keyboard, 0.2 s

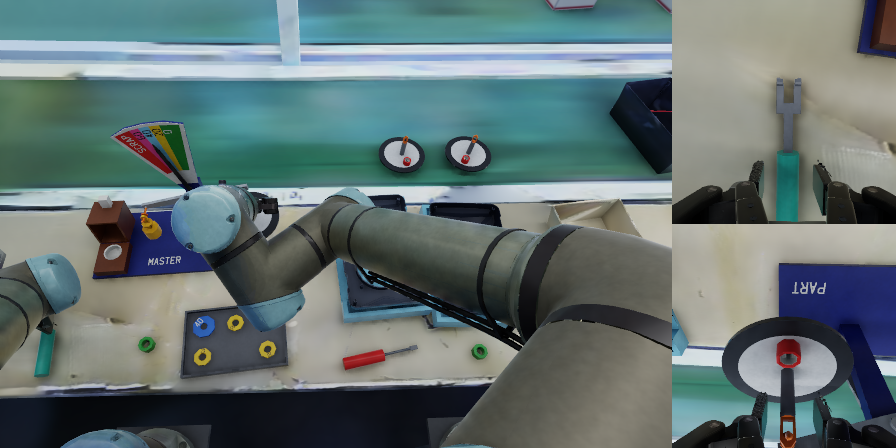R -153 629 431, -7 79 61, -100 -1 -10, 40. L -531 746 222, 0 100 0, 98 0 22, 43. Camera 799, 3 85 53, 100 -4 0

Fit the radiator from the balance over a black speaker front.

R> x1 L> x1
